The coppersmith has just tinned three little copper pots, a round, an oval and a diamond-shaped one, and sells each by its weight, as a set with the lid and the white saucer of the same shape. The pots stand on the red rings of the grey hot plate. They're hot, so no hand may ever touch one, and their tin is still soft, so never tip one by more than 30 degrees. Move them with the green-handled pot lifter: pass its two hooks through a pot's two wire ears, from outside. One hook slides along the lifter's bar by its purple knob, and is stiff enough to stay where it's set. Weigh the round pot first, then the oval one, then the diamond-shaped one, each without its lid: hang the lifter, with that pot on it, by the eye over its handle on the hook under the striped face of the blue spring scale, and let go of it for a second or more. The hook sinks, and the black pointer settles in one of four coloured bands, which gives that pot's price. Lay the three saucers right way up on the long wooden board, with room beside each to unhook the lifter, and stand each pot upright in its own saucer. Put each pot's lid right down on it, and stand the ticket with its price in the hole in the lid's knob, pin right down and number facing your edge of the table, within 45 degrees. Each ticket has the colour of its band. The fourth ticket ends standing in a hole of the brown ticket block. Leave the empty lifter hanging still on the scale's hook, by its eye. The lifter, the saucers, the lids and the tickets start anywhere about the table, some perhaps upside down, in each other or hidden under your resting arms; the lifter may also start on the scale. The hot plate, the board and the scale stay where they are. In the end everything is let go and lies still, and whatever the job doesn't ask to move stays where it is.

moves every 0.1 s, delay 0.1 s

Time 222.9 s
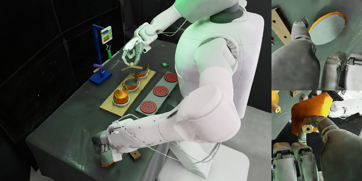C543 R492663478505562422599489498017e579612559 L464698367488597478412500547092e541597334

R509521521522487515490e502487502
R509520523522486514490e502487502
R509519525522486513490e502487502
R508519526522485512490e503488502
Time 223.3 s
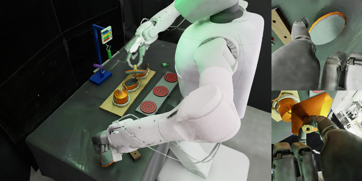C543 R496673488502586449598508518017e580607560 L464698367488597478412500547092e541597334

R508518527522485511490e502489501
R508516528520486510490e503488501
R507514529519487508490e503489501
R506512529519487507490e503490501
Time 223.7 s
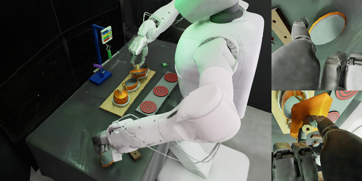C543 R500680499496598479590513542017e581602561 L464698367488597478412500547092e541597334

R506510527517487506490e503491501
R506509526516488505490e503492501
R505508524514490505490e503492501
R504506522512492504490e503493501
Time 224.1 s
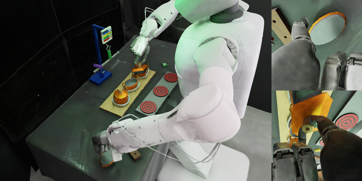C543 R502684511489599503579507561017e583598561 L464698367488597478412500547092e541597334

R503504519511493502490e502495501
R503503515509494502490e501496500
R502503511506495501490e501497500
R501501506503497501490e501499500
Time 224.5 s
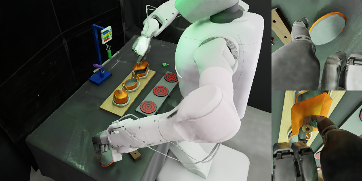C543 R504686518485597516572500569017e584596561 L464698367488597478412500547092e541597334

R500500503e501499500
R500501501
hold
hold
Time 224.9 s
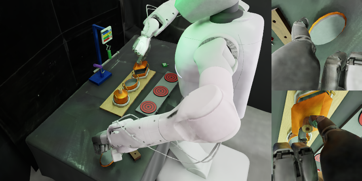C543 R504686519484597518571499570017e584595561 L464698367488597478412500547092e541597334

hold
R500501501500501499490
R500503501
R501504501500502499490
R501504501
R500503501499502499490
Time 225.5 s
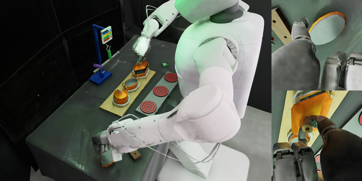C543 R504688519485597518572499569017e583596561 L464698367488597478412500547092e541597334

R500502500
R500503500
R500503500
R500503500
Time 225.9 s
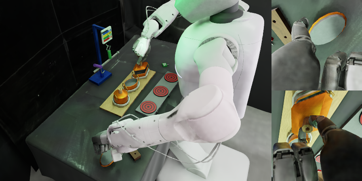C543 R504689519486598517573499568017e583596561 L464698367488597478412500547092e541597334

R500504500
R500503500
R499503500
R499503501
